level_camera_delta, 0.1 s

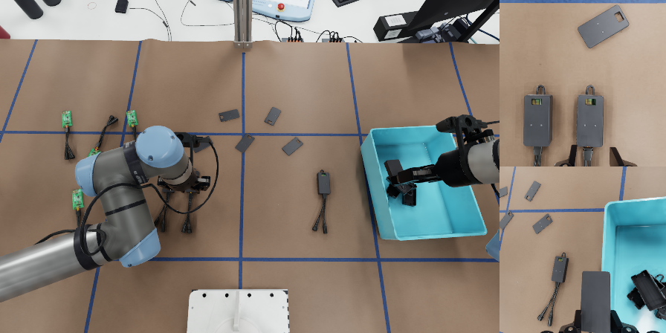R 383 620 193, -32 94 10, 94 30 13, 37. L -165 751 202, 0 100 0, 100 0 -2, 42. Camera 796, 1 94 34, 100 -1 0

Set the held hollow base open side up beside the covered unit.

R500500500500500500463 L499499498500500500501
